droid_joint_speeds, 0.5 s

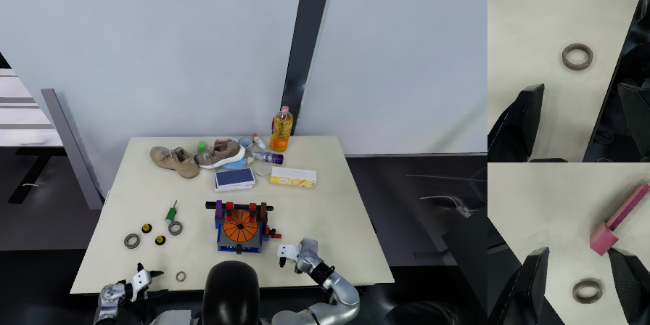R joints -60 -74 58 -16 5 57 73, 256 -232 31, -1 0 -100, 97 -23 -1, 45. L joints 26 58 17 9 -36 -21 -73, 157 255 37, 45 -74 -49, -86 -51 -1, 59. Camera -84 -17 987, 66 2 -75, 7 -100 3

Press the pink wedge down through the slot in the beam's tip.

[0.36, -0.25, -0.39, 0.32, 0.43, -0.74, -0.14, 0.46, 0.00, 0.00, 0.00, 0.00, 0.00, 0.00, 0.00, 0.33]
